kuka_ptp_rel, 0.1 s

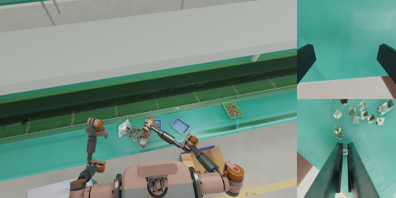R joints 149 -108 -143 -56 38 105 -4, 394 37 12, 0 1 -100, 87 -50 -1, 5. L joints -114 -85 104 -109 -13 132 -19, 446 409 87, -2 0 -100, -1 -100 0, 78. Camera -81 31 1386, 56 -3 -83, -9 -100 -2

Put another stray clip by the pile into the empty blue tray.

R: PTP_REL {A1 0.02, A2 0.01, A3 -0.02, A4 0.01, A5 -0.04, A6 -0.08, A7 -0.02}
R: GRIP(0.0)
